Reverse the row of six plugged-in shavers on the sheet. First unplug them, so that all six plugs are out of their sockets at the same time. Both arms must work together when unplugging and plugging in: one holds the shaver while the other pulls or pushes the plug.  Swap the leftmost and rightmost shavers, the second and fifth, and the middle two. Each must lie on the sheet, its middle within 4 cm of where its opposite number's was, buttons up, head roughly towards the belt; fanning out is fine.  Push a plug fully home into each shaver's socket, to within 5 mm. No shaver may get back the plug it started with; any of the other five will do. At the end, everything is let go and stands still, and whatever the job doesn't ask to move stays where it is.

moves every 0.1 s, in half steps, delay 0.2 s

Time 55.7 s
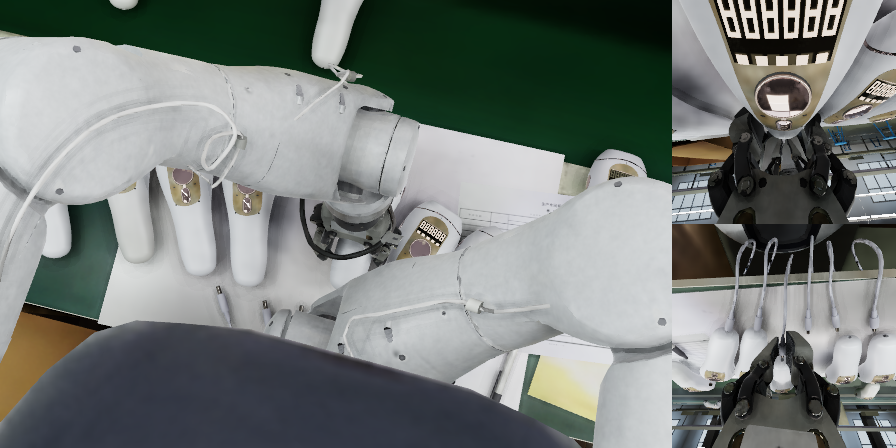C581 R498735253503599512404499528009e550618260 L505735277501596474596491472054e452615284

R500540492500508498492e503550497 L448510506514490505490
R501532494e511544495 L446512505514490505490
R501522496 L445512503514490505490
R500510500500502502516 L457512502509492504490
R502504501500500500516 L469514501507494504490
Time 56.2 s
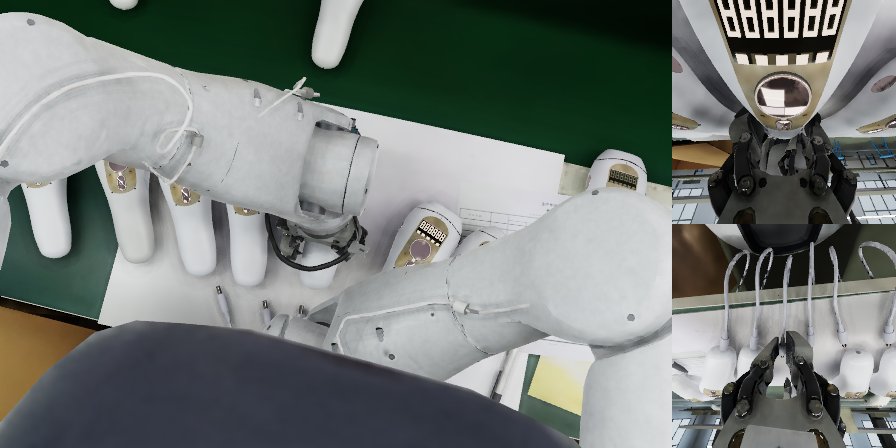C581 R497743252504599511405500532009e550625260 L493738278500599486598498480054e446614286

R504502501500500500513 L486514501
L493514496
R504482501 L498508499498500500514
R504462501e521480501 L500504500500500498505
R509442504e529464499
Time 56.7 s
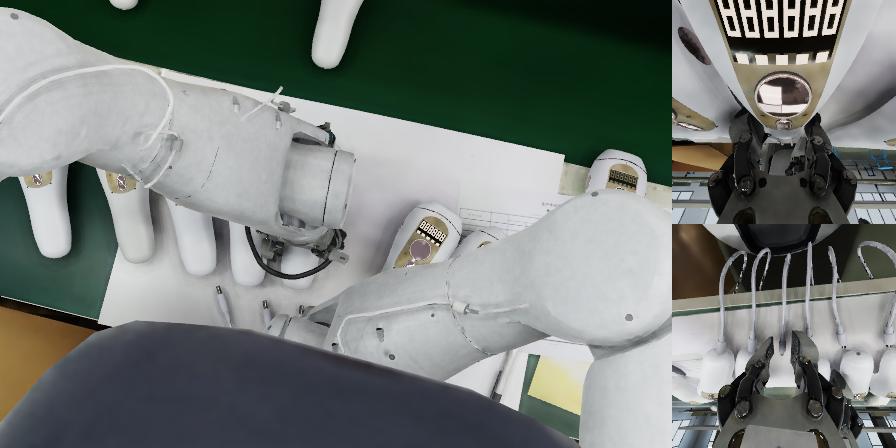C581 R497741251504599511405500532024e552624259 L489741279498599488599500483059e443614287

R515434505500504502500
R542450503503508503500 L500488498
R562470500503510503500 L500474498
R561486496500508502500 L502472501
R561492496501508504500 L505468503e504470499
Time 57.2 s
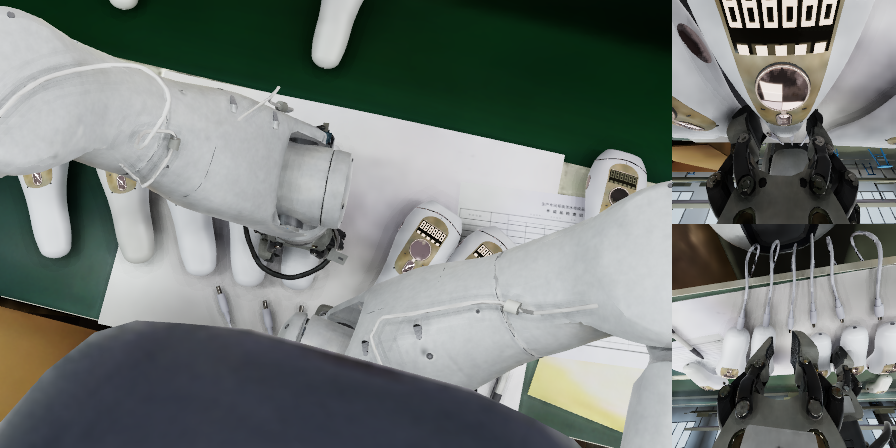C581 R506730251502599512407498537024e563616258 L489738278498599488599500483059e442612287

R568496492501510504500 L506462499500502500500e505464497
R578498490501512504500 L506458501
R548498495500508502500e554498477 L504474499
R550498494500508502500e555498473 L515482492500506500500
R560498494501510506500 L525484484500512500500
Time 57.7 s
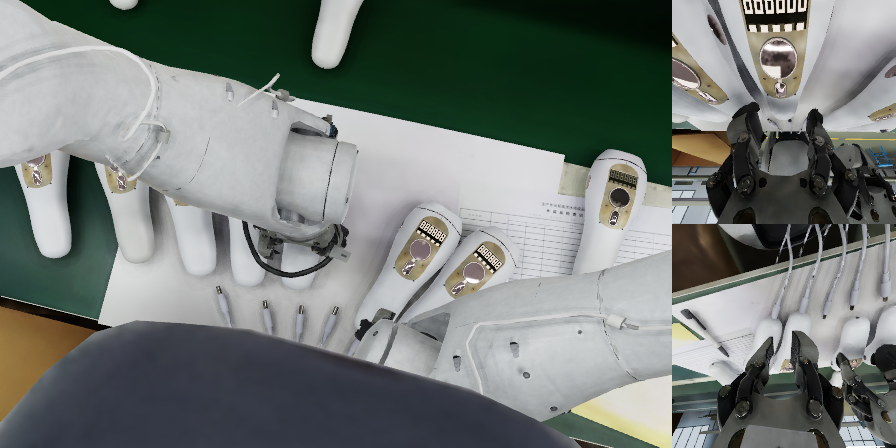C581 R520729250500599513410494544024e578612252 L490730278498599488598500482059e444606286

R577500488501514504500 L536482479502516500500
R550498494500510502500 L524488488502510500500
R548498493500508502500 L531496483500512500500
R562496494501510506500 L542502476500518500500e554498483
R578498490501512504500 L554504469500522498500e560500478
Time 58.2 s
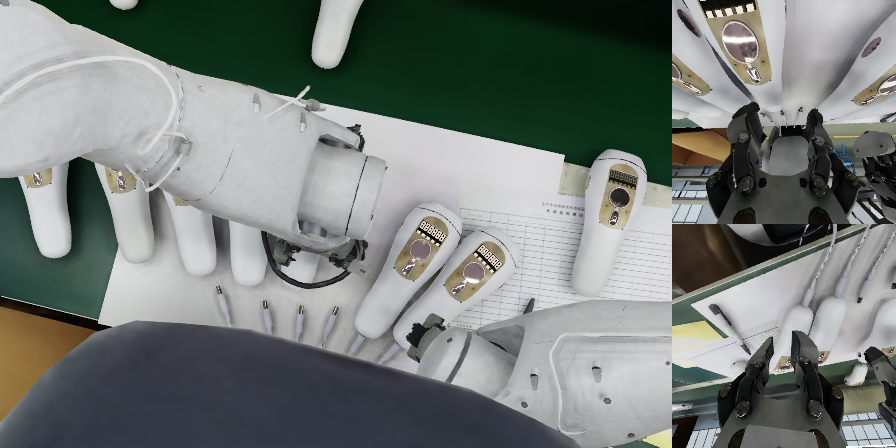C581 R532729249497599514414490550024e590610244 L496728274496599489596500473059e449604285

R550498494500508502500 L533502484502514500500
R544492494500508502500e539486456 L534502486502514500500
R546486495501508504500e543482445 L538502479500516500500
R550488494500508502500 L542502476500516498500
R540488497500506502500 L532504480500514498500
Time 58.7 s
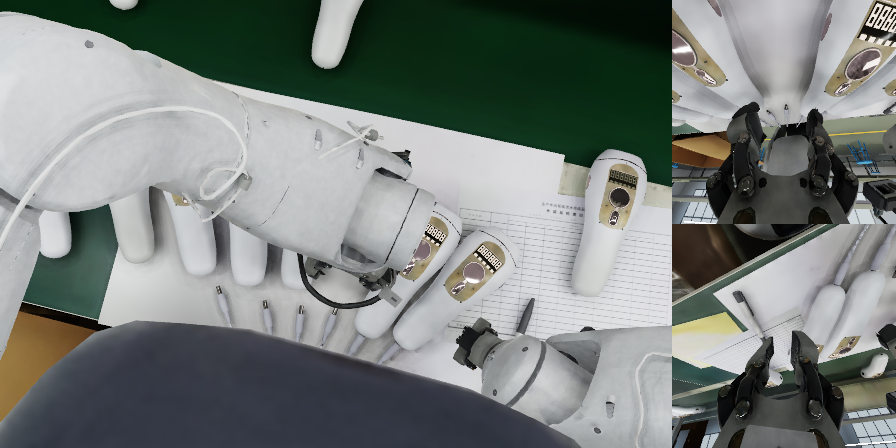C581 R547728247495599515418487556024e600605234 L506728268495599489591500458059e458605281

R526492498 L523502486500508500500
R518488498 L520502487500506500500e506516499
R514486497 L518502490500506500500e502518500
R514486499502502501500 L518502488498506499500
R512488499 L515500492
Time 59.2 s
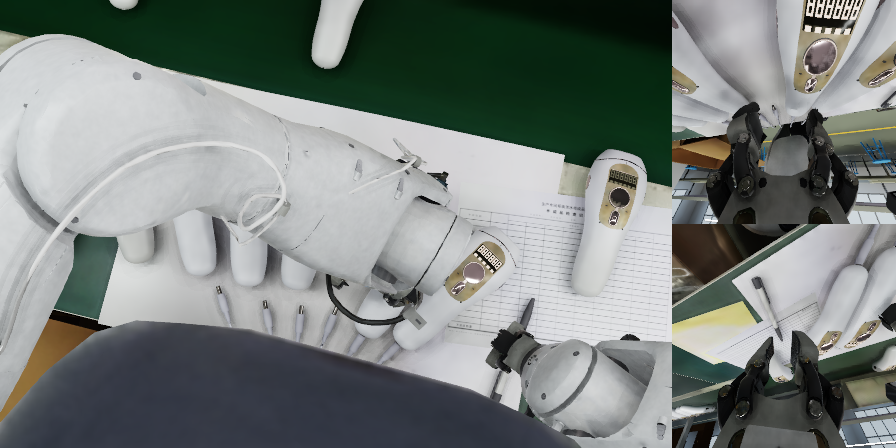C581 R553725246495599515420487558024e605601226 L512729265494599490587500450059e464607279

R510488498 L514500491500504500500
R508488498 L512502491500506500500
R510490498 L512502491
R508492498 L511502493e497514503
R504496499 L507502496e495512505
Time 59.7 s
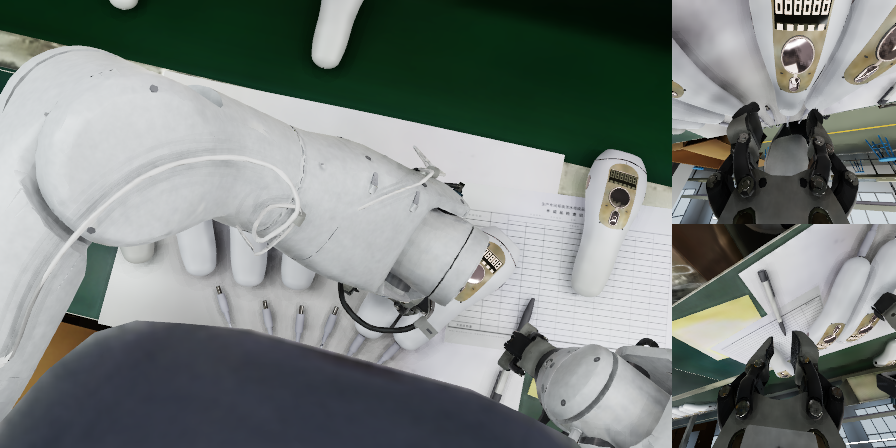C581 R556723245494599516420486559024e607598222 L515729263494599490585500447059e466608278

L503500495
hold
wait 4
L502514500
L502528500498502500500
L498538500
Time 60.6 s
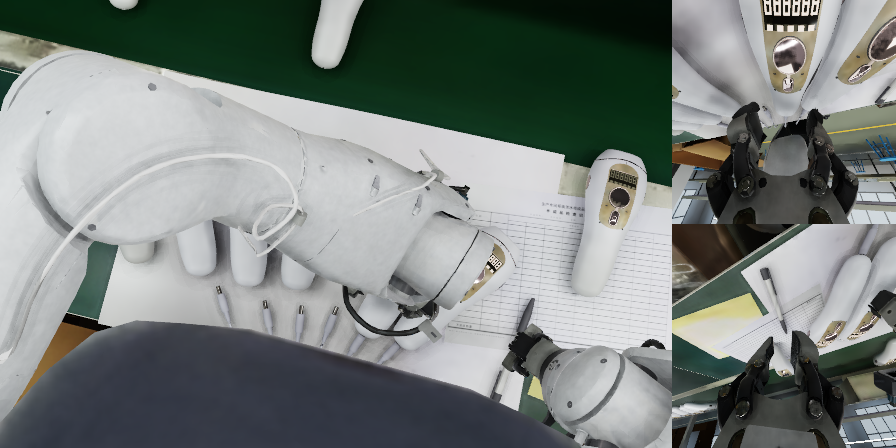C581 R556722245494599516420486559024e607597221 L516730263494599490585500447059e466611278

L497542503498504500500
L493538504500508500500e494540501
L491534504500510500500e489538505
L492526500498508500500
L493522504500508500500
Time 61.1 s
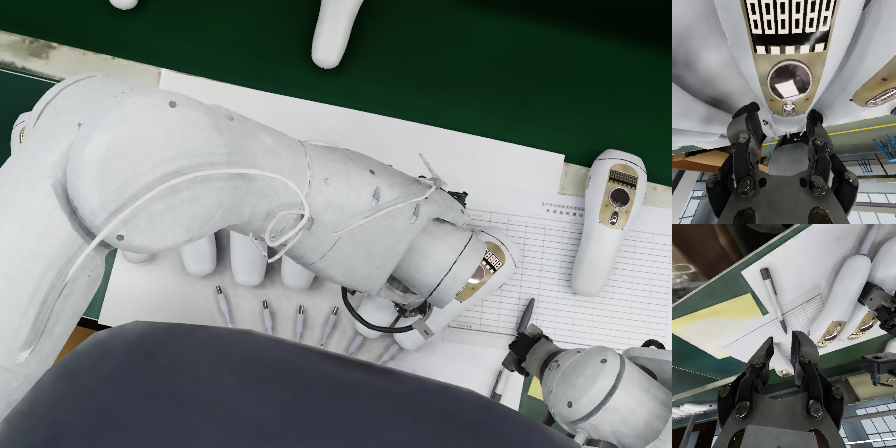C581 R556722245494599516420486559024e607597221 L515739263493599489581499441059e466618277

L495512503500506500481
L496506501500502500481
L499502502500500500487e495508503
L499502502500500500487
L498502500500500500487
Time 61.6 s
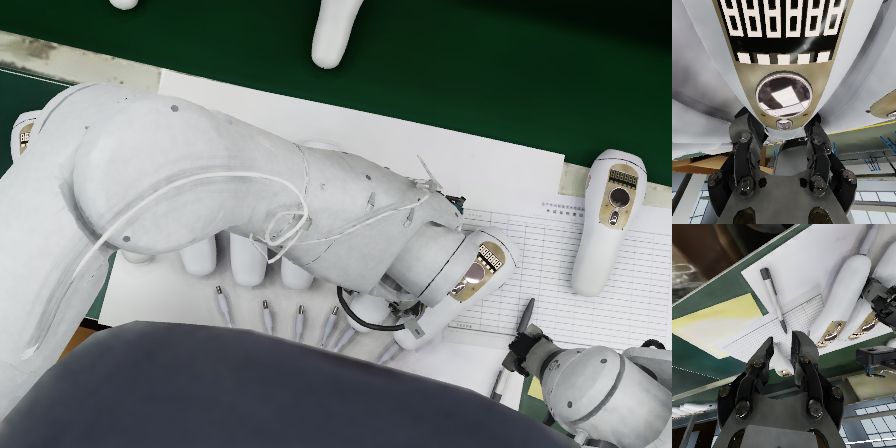C581 R556722245494599516420486559024e607598221 L514741264493599489579499439054e466620277

hold
hold
R474502504498500499500 L501494504
R451504509497498497500 L504486507
R431506512499494496500 L509480510493496497490
R427506511497494495500 L515480511488494494490e477506514
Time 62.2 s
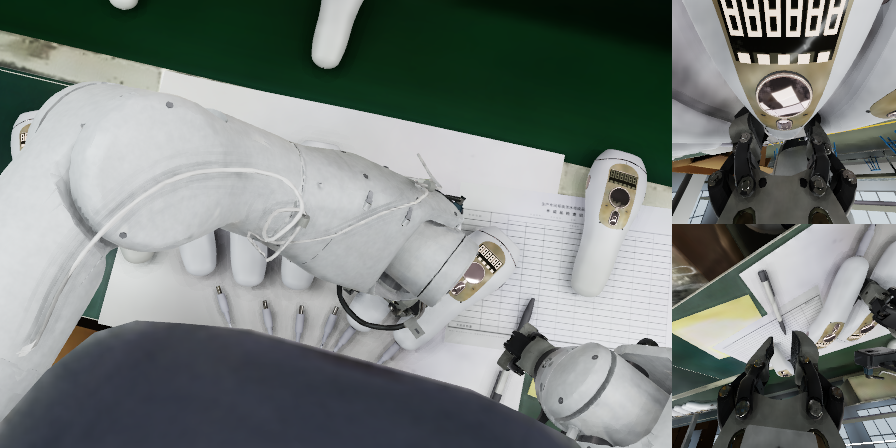C581 R552722246496599515420487559024e604599225 L514740264493599489579499439054e464621278

R426506509497494497500 L516482517490492494490e473512515
R427506513499492496500 L520486514486490493490
R425508511497494495500 L522488513481490490490
R425508511497494497500 L521488518481488490490
R425508511497494497500e443536548 L516490515484490493490
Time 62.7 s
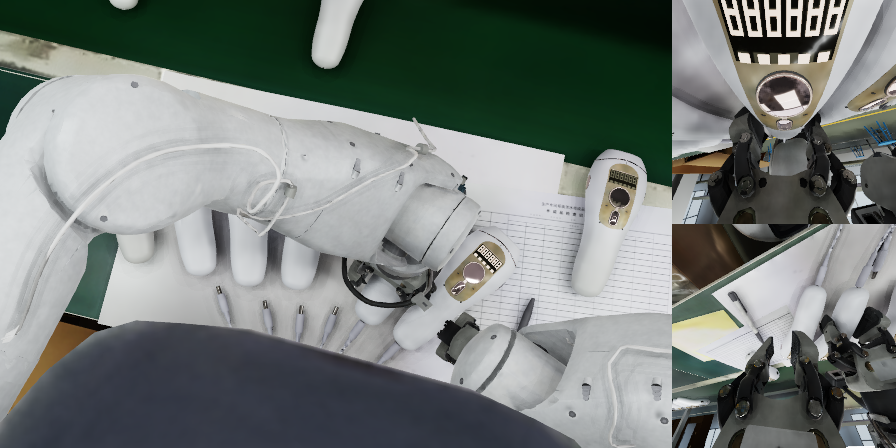C581 R535724249500599512418493556024e592607241 L518737267500597477583487445054e461622280

R427508511497494495500e441536545 L515492513488492494490
R427506511499494496500 L515492511488494494490e484520504
R452504507 L510494506493496496490e484518504
R462506505 L507498503
R464508506498498499500
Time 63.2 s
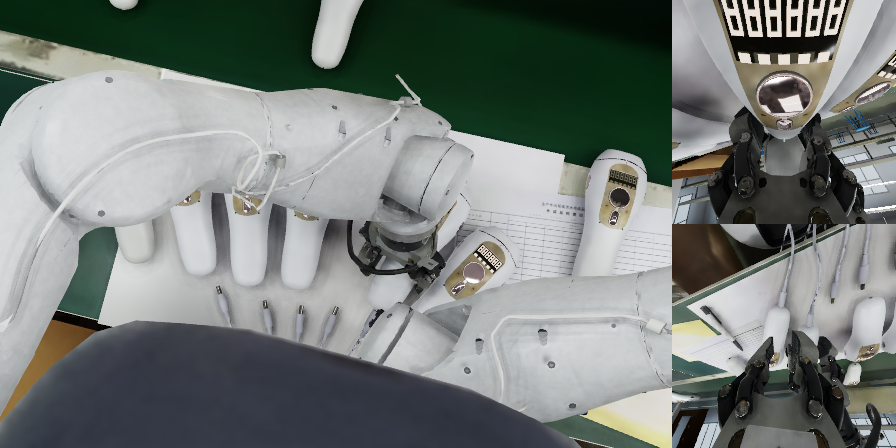C581 R519725251503599511415497553024e579613252 L521735270506594467585478452054e458625281

R463508507
R470508505500498498500
R476506502
R478504501
R488502501
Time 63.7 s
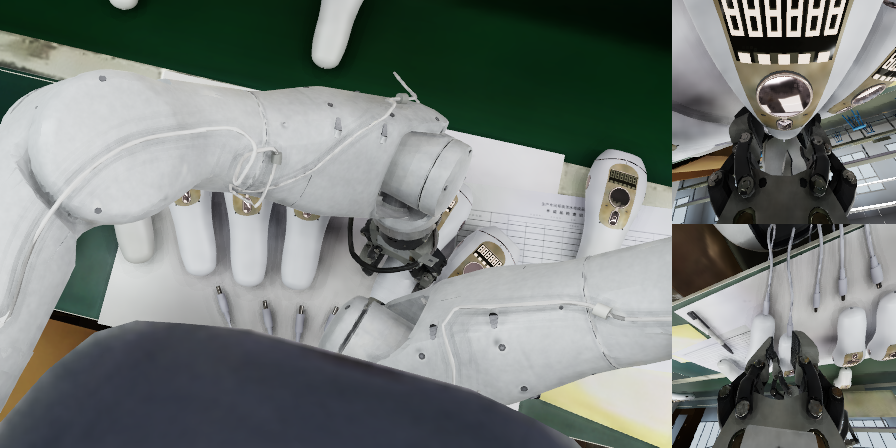C581 R512727253505599510414499552024e572616255 L521735269506594466585477453054e457626281

R492506500
R490510500
R488512501500498498500
R490512502 Le492508502
R492510502 Le492510502
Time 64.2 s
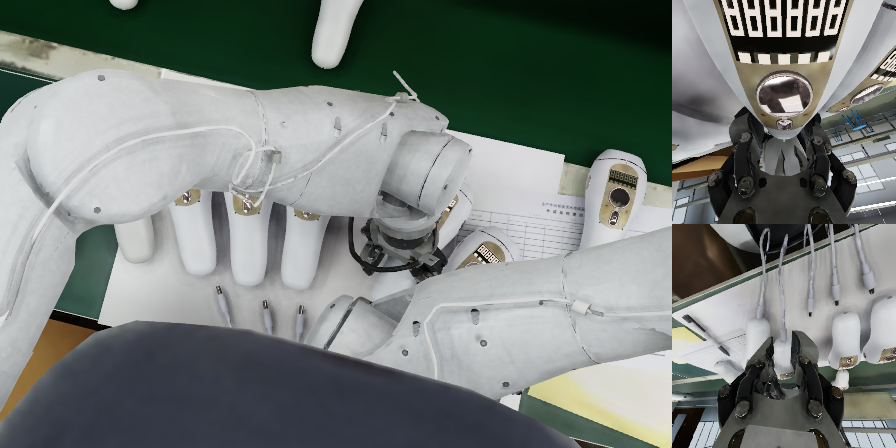C581 R510728253505599510414499551024e569617256 L521735270506594466585477453054e457626281

R496506499
R498502499
hold
hold
R500508498500498500500
R503516497500496500500
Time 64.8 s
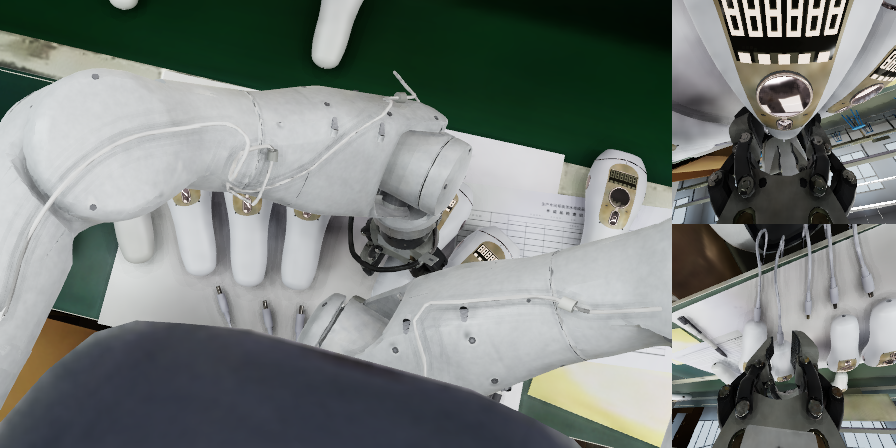C581 R509729253505599510414500551024e568619257 L521735270506594466585477453054e456627281

R505522497498496500500
R505524497
R504520499
R501516498
R500508498500500500477
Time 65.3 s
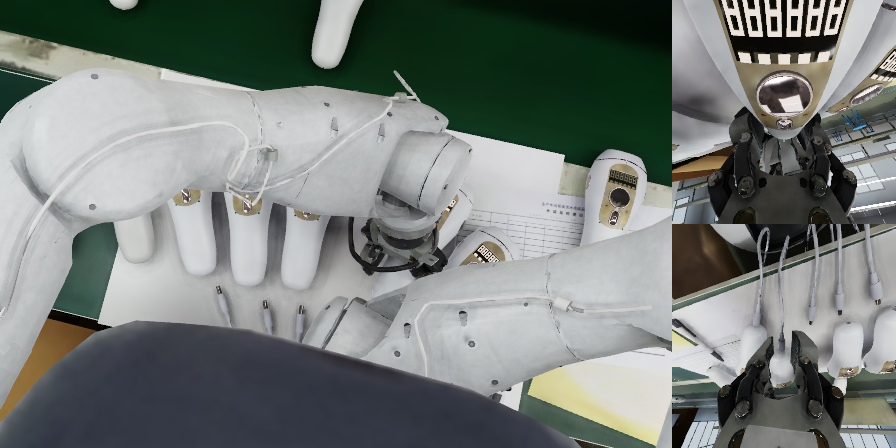C581 R510734253505599509413500549024e568621257 L521735270506594466585477453054e456627281

R500504498500498500477
R498502500500498500487
R498500499500500500492
R500500498500500500492
R500500498500500500492
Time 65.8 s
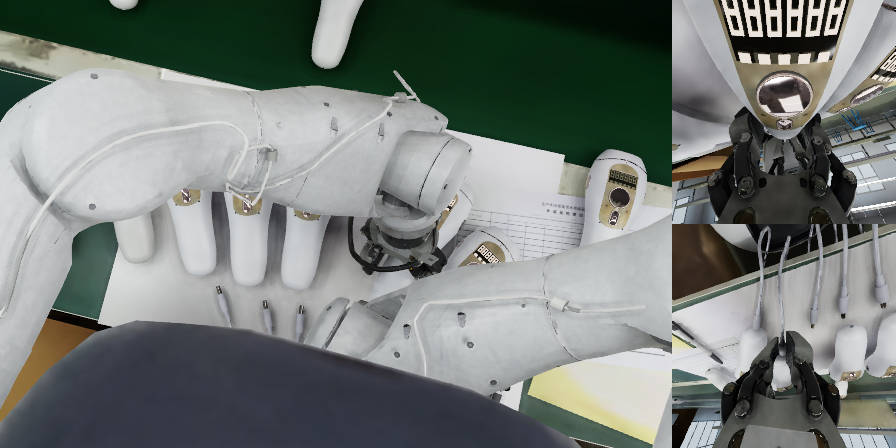C581 R510735253505599510412500548009e567622257 L521735270506594466585478453054e456627281

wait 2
R497500495
R493500489
R491500486
R490500482
R490500482
R487500480
R486500477
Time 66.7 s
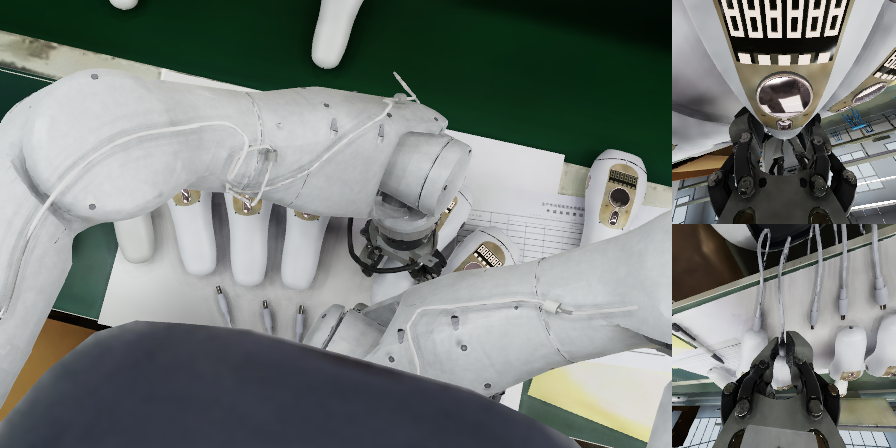C581 R510735252506599511413500549009e566623257 L521735269506594466585477453054e456627281

R487498478 L501498504
R493498489
hold
hold
hold
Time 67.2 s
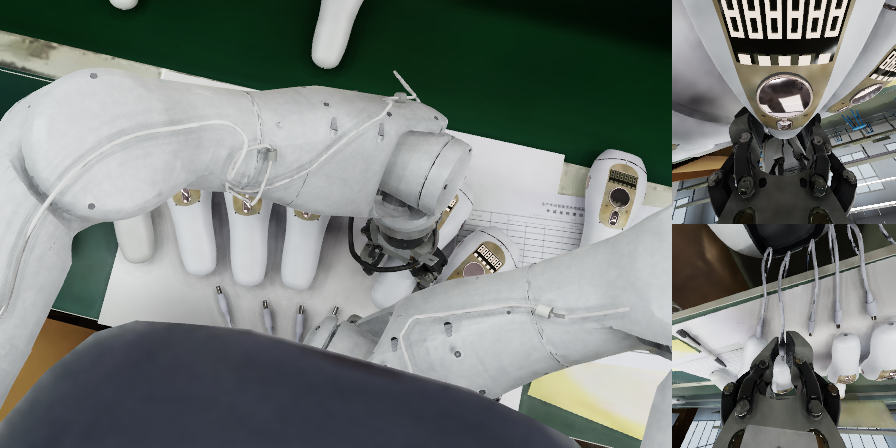C581 R508735249505599510412500548009e565624257 L521735270506594466585477453054e456627281

R496512499497504503492
R491526496493508504492
R493536497493508504492
R495540497493508504492
R499532496495506503492
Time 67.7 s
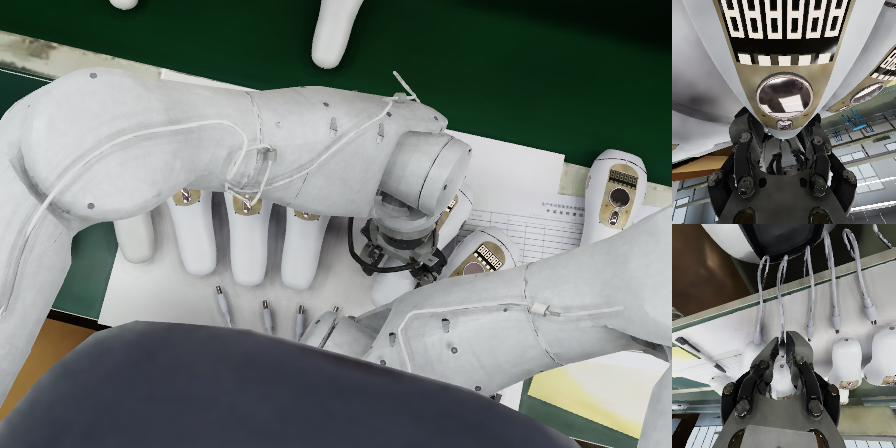C581 R506739248503600506414500551009e565626257 L521735269506594466585477453054e456627281

R502522500
R502510501500502500516
R502504501500500498516
R502502501500500498513
hold
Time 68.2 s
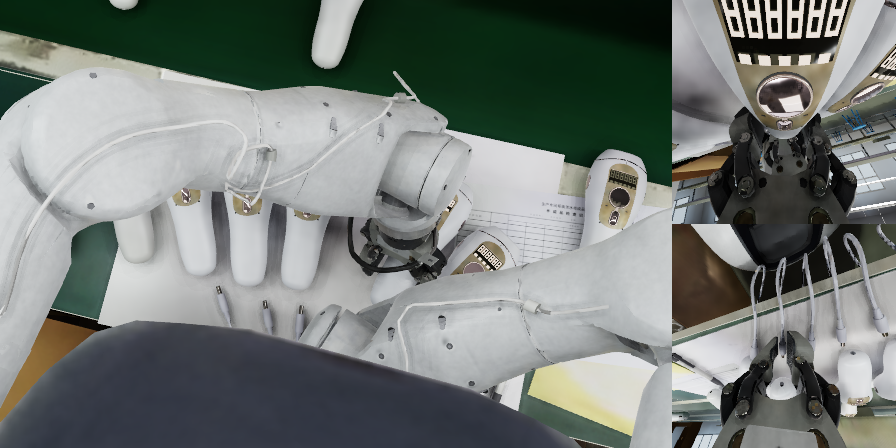C581 R506743248502600504415500553021e565630257 L521735269506594466585477453054e456627281

hold
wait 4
R500480500
R500460502
R507440503
R518432506502502501500e543458492
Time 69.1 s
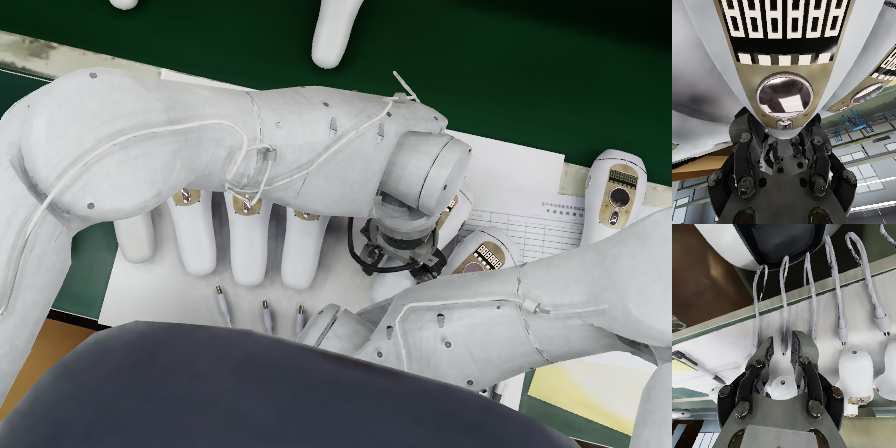C581 R506739247503600503415501553024e568627256 L521735269506594466585477453054e456627281

R542450503503504503500e563468481 L500504500507500504490
R561472498503508505500 L500508500514500507490
R558486495502506501500 L501508496512502506490e505508497
R558492493502506501500 L499510496514504507490e507510494
R566494493503508503500 L503512493516502508490
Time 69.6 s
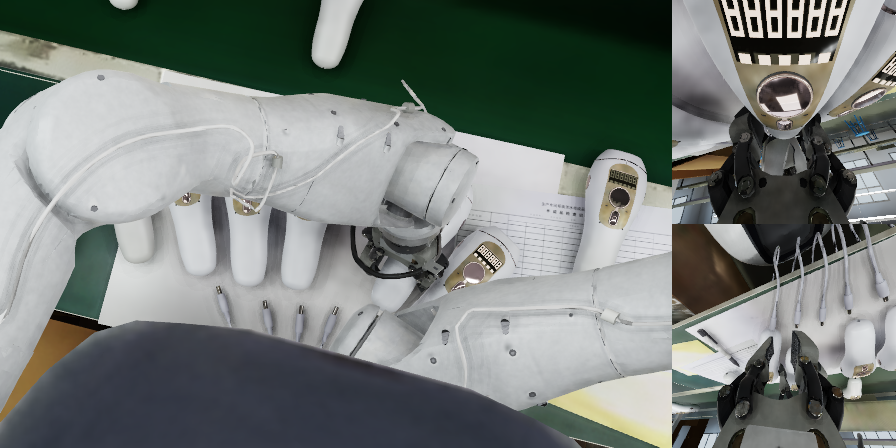C581 R517730247501600505418498557024e580620251 L521736271502597475586486451054e458627280

R578496490502510501500 L504512489518502508490
R548496493 L502508491512502506490
R548496493500504502500e550494460 L500510492507502504490
R560496494503506503500e565492444 L499514496507502504490
R576498490503510503500 L499516496509502504490
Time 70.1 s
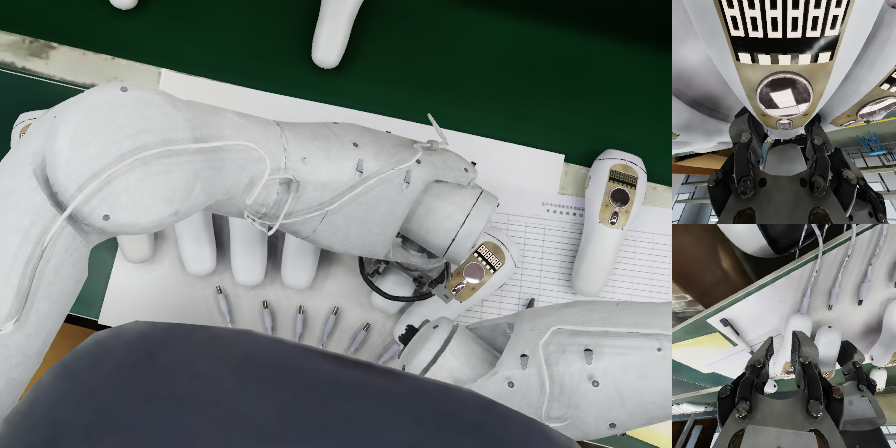C581 R530730246500600508420495560024e592616243 L521738270497599486586496449054e461628279

R545498491500506502500 L500510498507500503490
R548496493500506502500 L499508496
R560496492503506503500 L497510497
R576498490502510501500 L500512498
R548496493500506502500 L500508498
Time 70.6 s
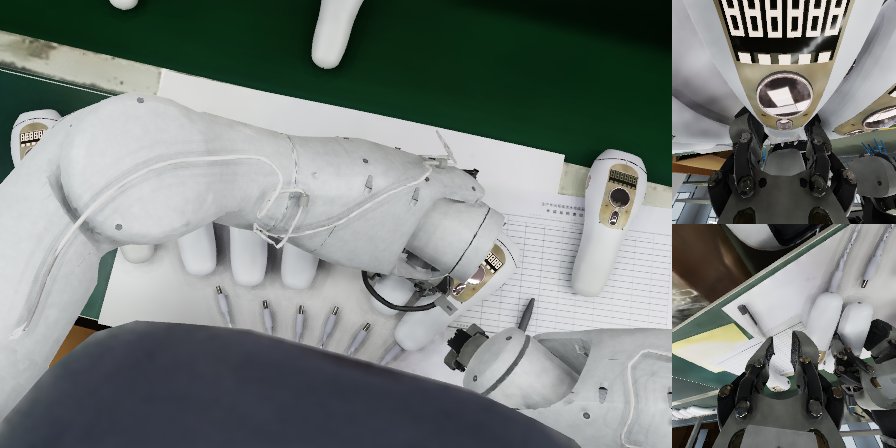C581 R546729244498599510424492564024e604613230 L521740269495599490586499449054e462629278

R548496495502506501500e531490441 L500504498500502500514
R560496494505508503500 L500504498500502500505e509494496
R572498491503510503500 L500504498
R546496495502506501500
R547490499502506500500
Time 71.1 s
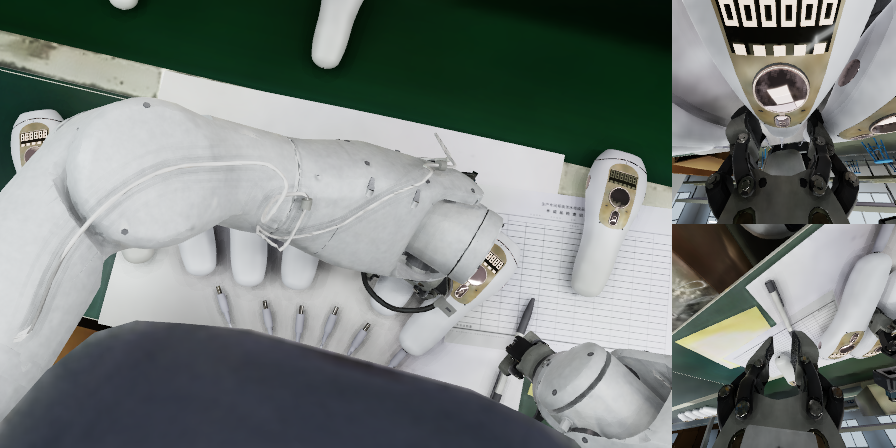C581 R562729242497599512428489568024e613609212 L521741269495599490586499448059e463629277

R558482495502506501500
R563482496503508503500
R553470498502506501500 L500480498
R545460500 L500460500
R523470503 L505444497500502500500
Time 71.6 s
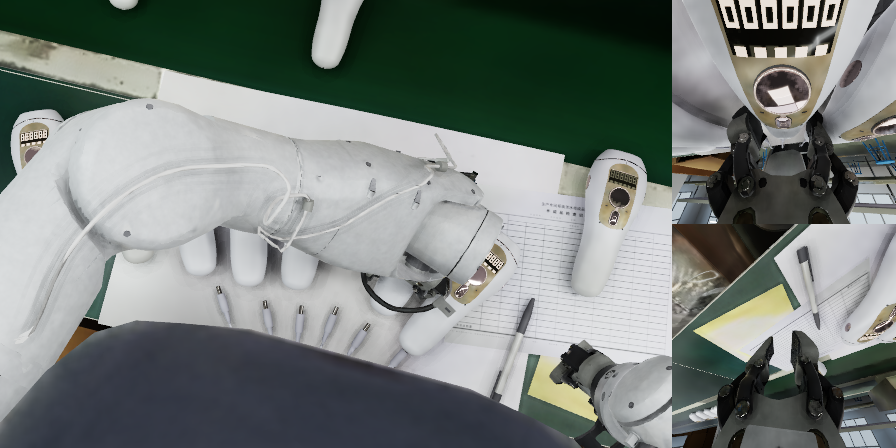C581 R575725240496599512431489571024e616604198 L521739269494599490586500448059e463626278

R507488504 L510436491500504500500
R497496503 L521454475500512500500
R496498501 L527478465500516500500
R496498501 L526492461500516500500
R496498501 L517496476500512500500
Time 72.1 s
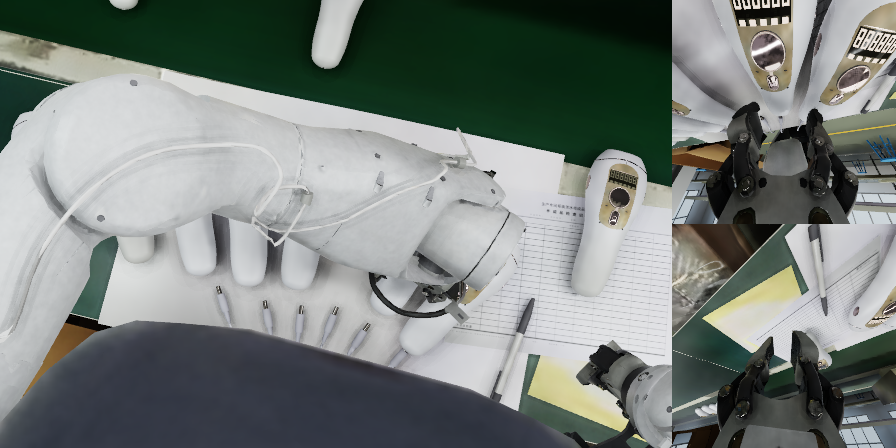C581 R578722240497599513431488572024e615599194 L524729265493599490582500443059e464620278

L514498482500510500500
L513502485500508500500
L511502485500508500500
L507502488
L507502488500504500500
